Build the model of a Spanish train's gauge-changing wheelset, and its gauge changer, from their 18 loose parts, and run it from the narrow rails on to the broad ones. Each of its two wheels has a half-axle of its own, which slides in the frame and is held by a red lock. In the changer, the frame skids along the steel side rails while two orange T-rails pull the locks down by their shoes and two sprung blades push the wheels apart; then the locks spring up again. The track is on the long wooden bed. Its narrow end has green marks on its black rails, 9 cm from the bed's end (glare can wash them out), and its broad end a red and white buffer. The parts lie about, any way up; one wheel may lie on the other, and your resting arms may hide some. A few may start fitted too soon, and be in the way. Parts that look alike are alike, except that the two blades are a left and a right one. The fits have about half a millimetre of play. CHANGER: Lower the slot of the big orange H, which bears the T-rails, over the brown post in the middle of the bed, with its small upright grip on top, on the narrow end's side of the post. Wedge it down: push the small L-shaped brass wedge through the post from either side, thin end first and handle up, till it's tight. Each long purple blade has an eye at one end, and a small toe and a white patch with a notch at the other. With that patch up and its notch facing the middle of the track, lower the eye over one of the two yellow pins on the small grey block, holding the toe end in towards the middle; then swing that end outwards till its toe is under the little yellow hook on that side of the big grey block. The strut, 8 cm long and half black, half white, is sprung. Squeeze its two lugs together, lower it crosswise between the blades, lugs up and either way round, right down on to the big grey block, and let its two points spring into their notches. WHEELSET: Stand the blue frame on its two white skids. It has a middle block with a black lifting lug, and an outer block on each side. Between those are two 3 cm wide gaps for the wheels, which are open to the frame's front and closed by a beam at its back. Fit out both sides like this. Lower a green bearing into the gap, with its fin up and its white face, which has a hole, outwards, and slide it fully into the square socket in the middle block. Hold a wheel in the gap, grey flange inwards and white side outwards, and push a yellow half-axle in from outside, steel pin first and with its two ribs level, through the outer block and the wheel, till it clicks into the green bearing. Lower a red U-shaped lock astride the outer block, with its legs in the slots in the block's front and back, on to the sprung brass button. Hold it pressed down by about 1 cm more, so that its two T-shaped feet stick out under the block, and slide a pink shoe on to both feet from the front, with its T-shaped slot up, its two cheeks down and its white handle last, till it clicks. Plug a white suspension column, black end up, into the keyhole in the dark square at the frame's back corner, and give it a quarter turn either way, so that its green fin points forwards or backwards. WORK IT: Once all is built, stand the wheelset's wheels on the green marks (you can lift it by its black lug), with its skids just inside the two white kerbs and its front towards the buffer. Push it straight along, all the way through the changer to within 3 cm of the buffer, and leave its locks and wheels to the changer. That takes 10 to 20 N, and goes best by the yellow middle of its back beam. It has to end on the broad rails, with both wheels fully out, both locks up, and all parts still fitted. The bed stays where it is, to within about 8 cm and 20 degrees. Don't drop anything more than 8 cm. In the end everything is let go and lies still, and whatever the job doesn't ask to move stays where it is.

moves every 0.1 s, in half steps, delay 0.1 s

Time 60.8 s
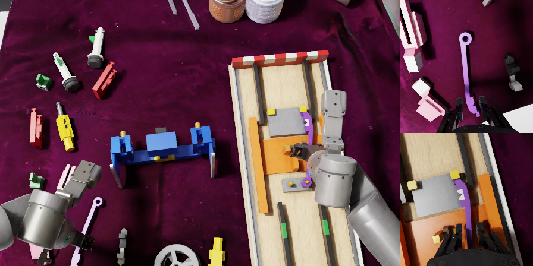C571 R561765331505587549599501489023e604706233 L440761280500600500595499469027e379656248

hold
L496516502500498500500
L492530502
L490532501
L494520498
L498516498
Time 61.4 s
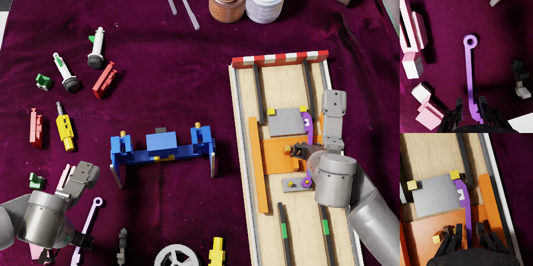C571 R561765331505587549599501489023e604706233 L438765280501600500595499469027e380657249

L500518498
L500518498
L500516498
L500514498
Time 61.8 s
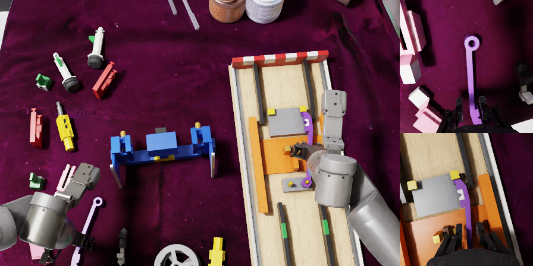C571 R561765331505587550599501489023e604706233 L438768280501600500595499470027e381658250

L500514498
L500516498
L500510498e500512500
L500504498e500510496
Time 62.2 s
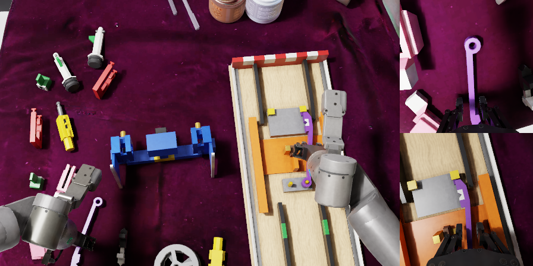C571 R561765331505587550599501489023e604706233 L438771280501600500595499469027e381659251

hold
hold
hold
L498500500500500502473
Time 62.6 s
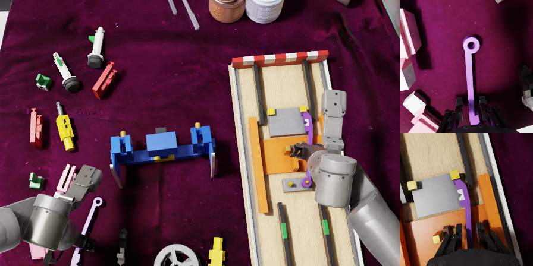C571 R561765331505587550599501489023e604706233 L439771280501600500595499469027e381660251

L500500500500500502473
L502500498500500500484
L502500500500500498494
L502500500500500498494
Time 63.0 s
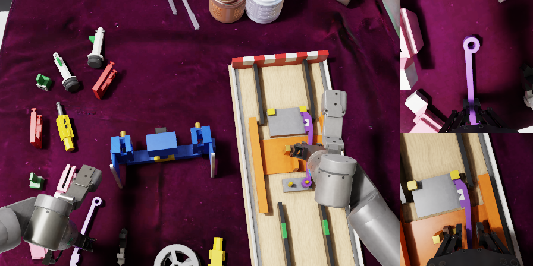C571 R561765331505587550599501489023e604706233 L438771280500600500595500469008e381660251

L502500498500500500494
R499478488500498500500 L500472500502502498494
R496456474502496500500 L500446502506502496494
R489452477506482504500 L493440518517508485494
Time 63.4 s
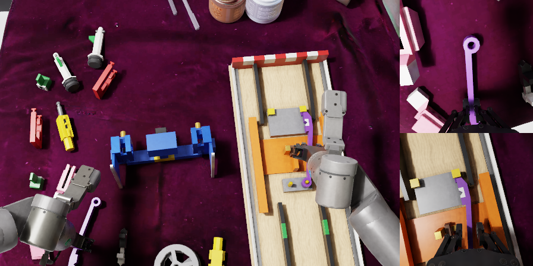C571 R560762330504587550600501490023e605705233 L438768280501600500595500469008e380659247

R479460481510468505500 L486448531525514476494
R477464485512464505500 L474458538526512474494
R473468486510464505500 L473464542526510474494
R471470486510466505500 L489462541527510476494
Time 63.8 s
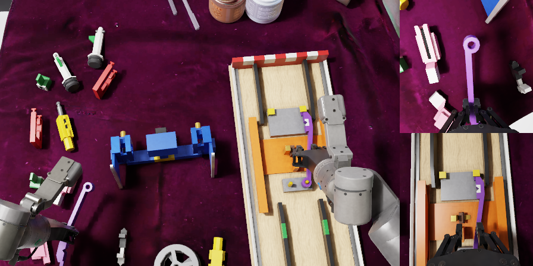C571 R556754327491583555599505509023e612700228 L435759286515598515591492459008e374657229

R469470486510466505500 L505458544527512476494
R467472488508466505500 L526456538526514474494
R467472490510464505500 L536458534527512476494
R467472492510464507500 L542460527527512476494
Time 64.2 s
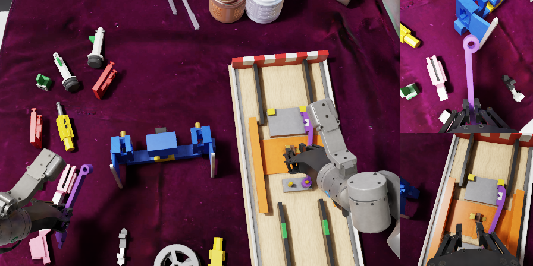C571 R548747324470577556592509538023e619691226 L437750295536587532584485447008e374657215

R467472490510466507500 L548462523526514474494
R467472492510466505500 L549464517524514474494
R467474492510466505500 L549466515525514476494
R468472496512466505500 L547468517529514478494
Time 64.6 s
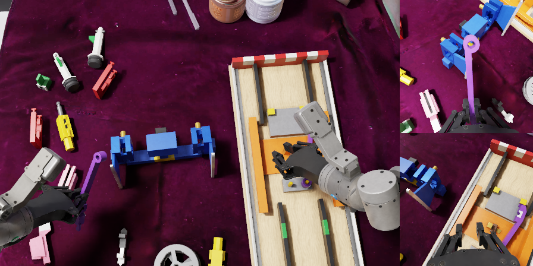C571 R540741322451571551578510562023e622685227 L447742301555571544574482436008e374657211

R468472494510466505500 L549470515529514480494e497490518
R468472494510466507500 L551470513529512480494e498492528
R468472496512466507500 L551470513529514480494
R470474496510466505500 L549472513529514482494
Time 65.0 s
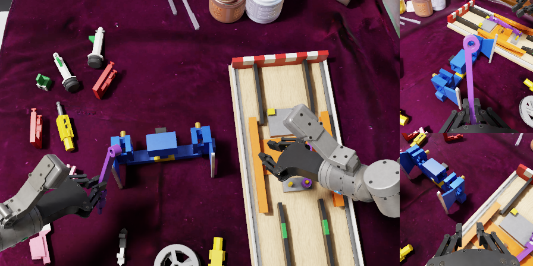C571 R533735320437565543562508578023e623682229 L456735304567553551567487427008e374656213

R466472494510466507500 L551470513529514482494
R466470496512466507500 L555472511529512480494
R466472494510466507500 L555472511531512480494
R466472496510466507500e480518531 L556478505529514480494
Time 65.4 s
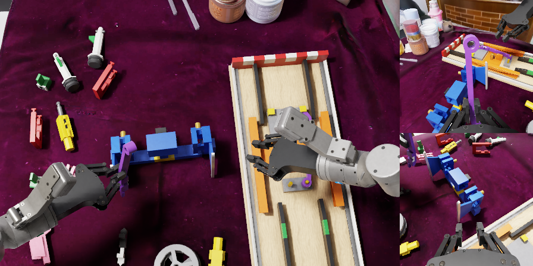C571 R525729318423557528536503593023e621682235 L467726308579527555557498418008e374658225

R464472496512466507500e476520536 L556478505529514482494
R464468496512466507500 L560486496529514482494
R464470496510466507500 L562488490529514480494
R464472496510466507500 L558508494527514480494e535558576
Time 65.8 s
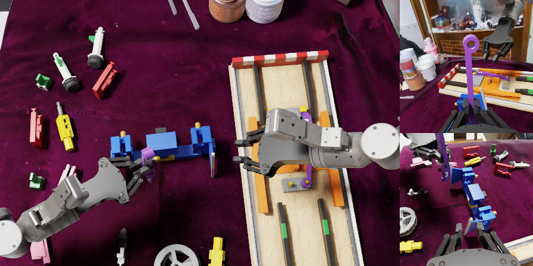C571 R517723316415551511511496599023e617685242 L479721309586503550550510414008e377662240

R464472496512466507500 L554522503529514480494e545576571
R466470496512466507500 L549522513523510485494
R466472496510466505500 L545514519517508489494
R478484499506480504500 L529504514510504493494
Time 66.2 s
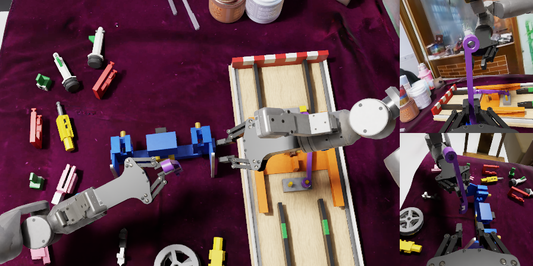C571 R510717314412547493486488598023e611687251 L489723310590484541544521413008e385674253

R480484499506482504500 L510502505
R480486495506478504500
R478482497508478503500e480476539 Le495510486
R488492501504488502500e496470526 Le495512484
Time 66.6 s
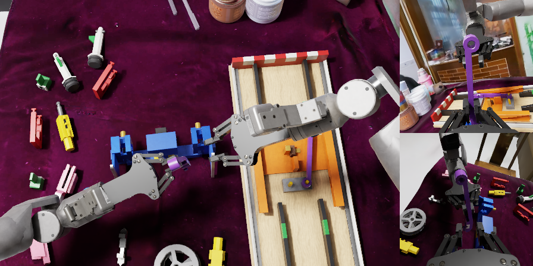C571 R505714313412544481471483594023e605686258 L492724312590481540543523413008e388677256

R492494502504492500500
R492494499504490502500
R490492497504488502500
R490492499502490502500e491474523
